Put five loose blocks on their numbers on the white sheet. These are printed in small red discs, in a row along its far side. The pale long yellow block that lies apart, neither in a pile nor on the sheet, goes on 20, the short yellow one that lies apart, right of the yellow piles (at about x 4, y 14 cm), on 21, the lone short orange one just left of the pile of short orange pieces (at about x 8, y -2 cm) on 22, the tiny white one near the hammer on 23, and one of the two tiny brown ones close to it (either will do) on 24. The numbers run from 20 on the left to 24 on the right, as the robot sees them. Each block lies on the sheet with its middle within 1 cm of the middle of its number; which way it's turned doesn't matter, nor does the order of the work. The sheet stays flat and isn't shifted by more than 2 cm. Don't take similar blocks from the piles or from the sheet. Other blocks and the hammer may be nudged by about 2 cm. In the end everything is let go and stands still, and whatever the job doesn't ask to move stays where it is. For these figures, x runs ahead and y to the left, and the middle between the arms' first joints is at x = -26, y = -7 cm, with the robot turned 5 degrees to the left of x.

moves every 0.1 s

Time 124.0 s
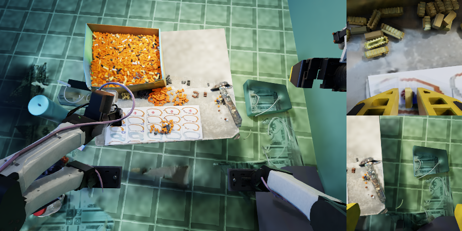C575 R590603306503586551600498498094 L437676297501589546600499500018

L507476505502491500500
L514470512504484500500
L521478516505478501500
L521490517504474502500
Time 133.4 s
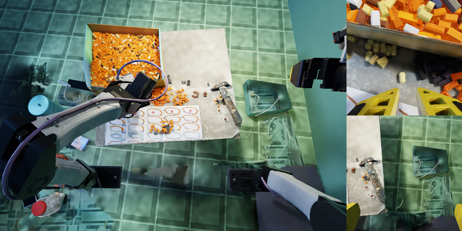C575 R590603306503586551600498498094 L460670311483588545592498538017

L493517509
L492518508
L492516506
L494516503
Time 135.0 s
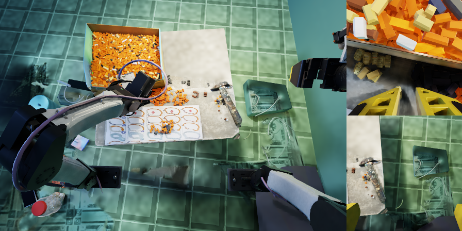C575 R590603306503586551600498498094 L459675314484588546593497537014

L492512496497498502493
L496506498499499501495
L498503499
L499503500
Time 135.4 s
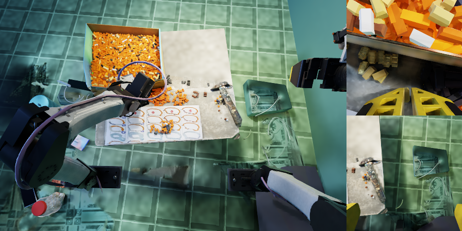C575 R590603306503586551600498498094 L458676313482588544592499538007

L500503500
L500503500
L500503500
L500503500
L500503500
L500503500
L500503500
L500503500
L500503500
L500503500
L500503500
L500503500
L500503499
L500503499
L500503499
L500503499499500500508
L500503499499500500508
L499503499499500500505
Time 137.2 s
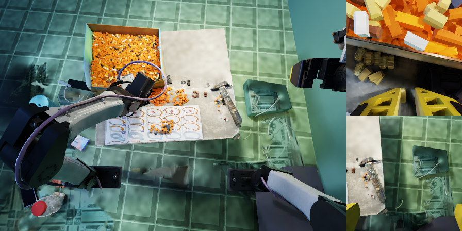C575 R590603306503586551600498498094 L458676314484588545592498538014

L497503498
L497503498
L497503497
L496504497
L495504497
L495505497
L495506496
L495505496
L495505496
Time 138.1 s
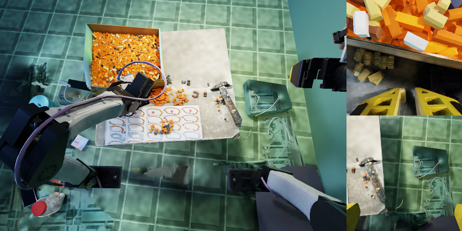C575 R590603306503586551600498498094 L458676314484588545592497538014

L495505496
L495505496
L495506496
L495505496
L495505496
L495505496
L495505496
L495505496
L495505496
L495505496
L495505496
L497502497
L498498499
L498495498
L497492497
L498492498
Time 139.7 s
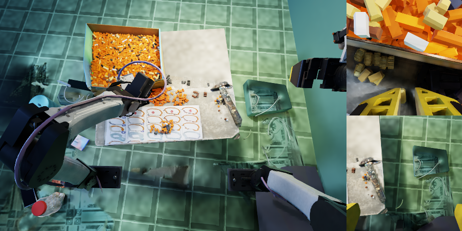C575 R590603306503586551600498498094 L458676314484588545592497538014

L498492498
L498492498
L498492498
L498492498
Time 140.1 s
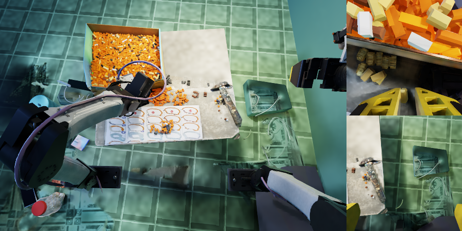C575 R590603306503586551600498498094 L458676314483588545592498538014

L500492499
L503491502
L507490507504500498500
L507490508505500497500
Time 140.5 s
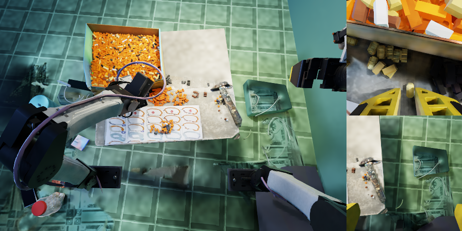C575 R590603306503586551600498498094 L456676312481589541592502539014

L506492507504500497500
L504496505503500498500
L504499503
L503500502
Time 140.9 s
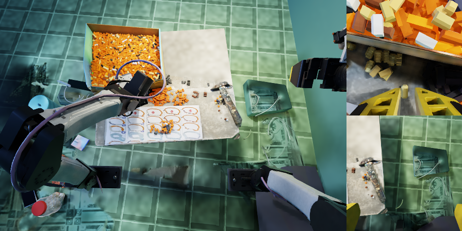C575 R590603306503586551600498498094 L457674313482588543592500539014

L501501502
L500501501
hold
hold
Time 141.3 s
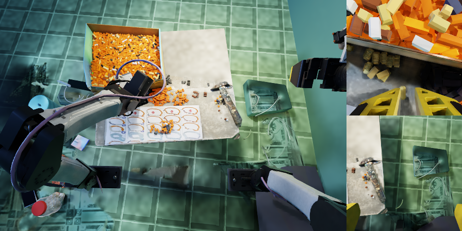C575 R590603306503586551600498498094 L457674313483588544592499539014

hold
L497502498
L494502497
L495505497
L496508496
L495510496
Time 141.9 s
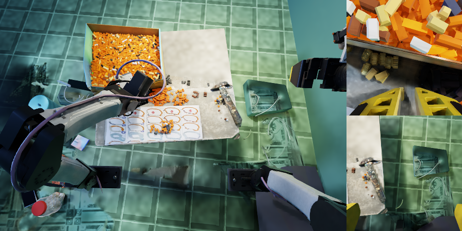C575 R590603306503586551600498498094 L457675314484588545592497539014

L495511495
L495511495
L495511495
L494511494498500502500
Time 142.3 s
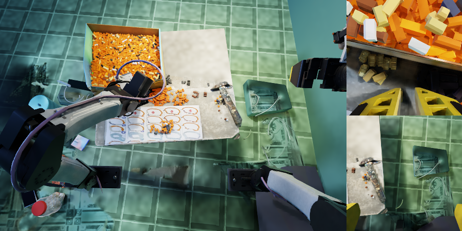C575 R590603306503586551600498498094 L458675314484587546592496539014

L494511494497500502500
L493511493497500503500
L494510493497500503500
L494510493497500503500
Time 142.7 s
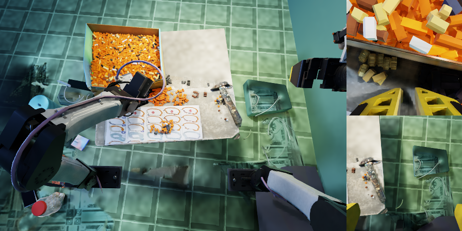C575 R590603306503586551600498498094 L457676314484587546592497539014

L494509494497500502500
L496506496
L496505497
L496505497
L496504497
L496504497
L496504497
L496504497
L497504497
L496504497
L496504497
L496504497
L498501498
L499498499
L499494499
L499491499
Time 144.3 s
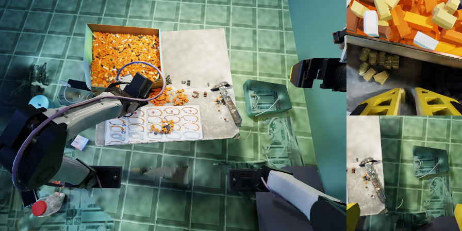C575 R590603306503586551600498498094 L457676313484588545592497539014

L498491498499500501506
L496492496499500501506
L496492496
L496492496
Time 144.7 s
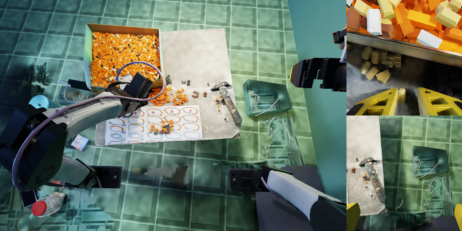C575 R590603306503586551600498498094 L456677313483588544592499539019

L497492497
L499491499
L502488503
L503489504503500498500
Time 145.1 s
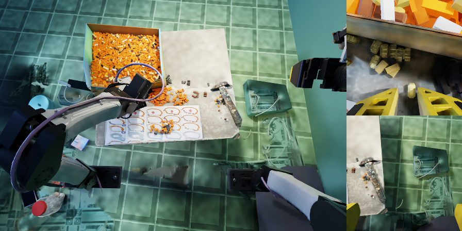C575 R590603306503586551600498498094 L455677311481589542592501539019

L503491504503500498500
L503494504
L502497503
L502498503
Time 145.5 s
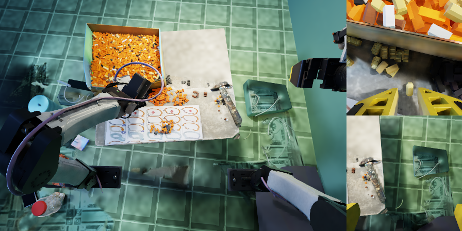C575 R590603306503586551600498498094 L455675311482588543592499539019

L502498503
L502498503
L501499502
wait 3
L499501501
L497503502
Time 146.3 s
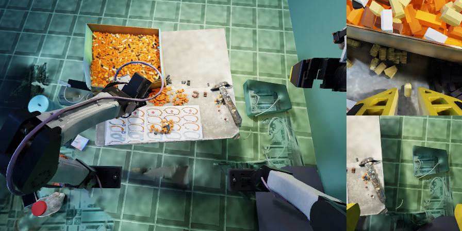C575 R590603306503586551600498498094 L456674312483588544592499539020

L497505501
L498508500
L499510497
L498512496
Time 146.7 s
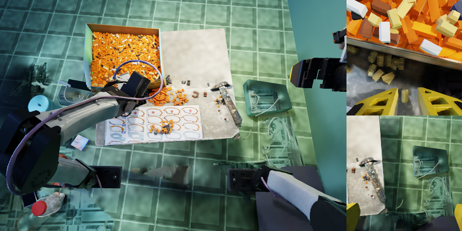C575 R590603306503586551600498498094 L456674314484587546592496539020

L498513494497500502500
L498513494497500502500
L497513493496500502500
L498512494497500502500
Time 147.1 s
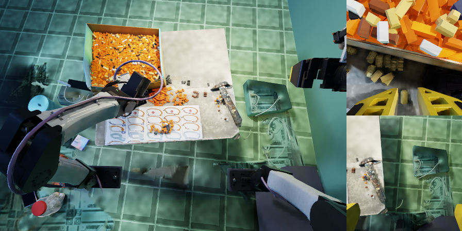C575 R590603306503586551600498498094 L456675314484587546592496539020

L498511494497500502500
L497511493497500502500
L497510494497500502500
L498506495
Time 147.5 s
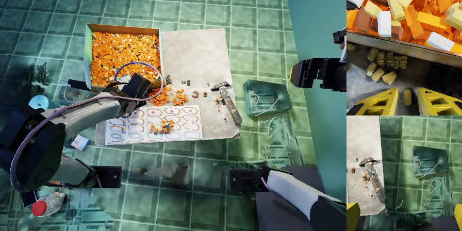C575 R590603306503586551600498498094 L455677313483588544592498539020

L500503497
L500501498
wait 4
L500500500500500500495
L500500500500500500495
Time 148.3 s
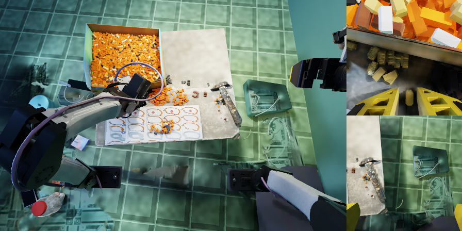C575 R590603306503586551600498498094 L455677312482588544592499539017

L500500500500500500492
L500500500500500500493
L500500500500500500495
L500500500500500500495
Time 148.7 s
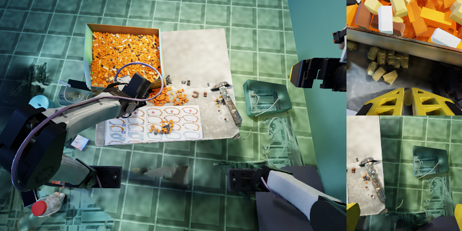C575 R590603306503586551600498498094 L455677312482588544592499539006

L500500500500500500495
L500500499500500500495
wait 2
L499495500500500500506
L499490499
L500482495
L502474493
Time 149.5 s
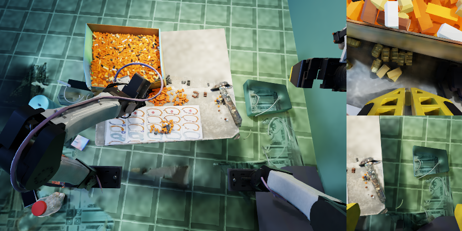C575 R590603306503586551600498498094 L454677311481589542592501539005

L503475496
L505480500
L505486503
L504489504
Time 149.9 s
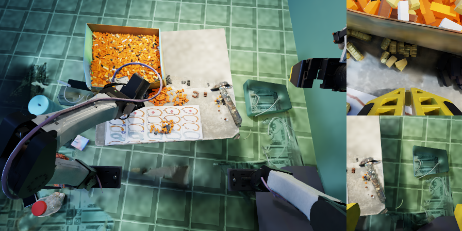C575 R590603306503586551600498498094 L454674309481589541592501540005

L505488505503500498500
L506488506503500498500
L506489506503500498500
L504492505
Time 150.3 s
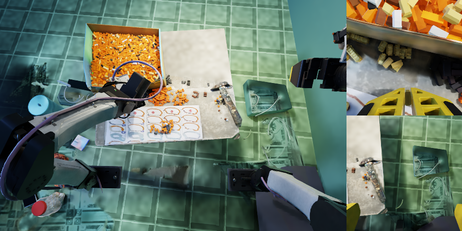C575 R590603306503586551600498498094 L455671310482588543592499540005

L501497502
hold
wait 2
L501500490500494500500
L503499480500488500500
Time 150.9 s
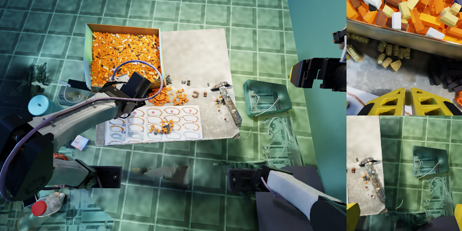C575 R590603306503586551600498498094 L456671309481588543591499542005

L504501473500484500500
L501503473499482500500
L497504476499482501500
L495505482499485501500
